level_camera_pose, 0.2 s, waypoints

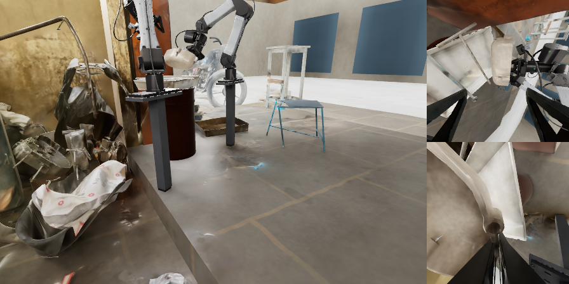R -131 9 1403, -37 79 -49, 56 61 56, 7. L -280 -121 1287, 46 71 53, 45 -70 56, 97. Camera 495, 0 32 95, 100 2 0
R467502601463579451556561556007 L430470572546571553545430556097

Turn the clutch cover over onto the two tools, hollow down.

R459495598456573448547568556000 L430470572546571553545430556098
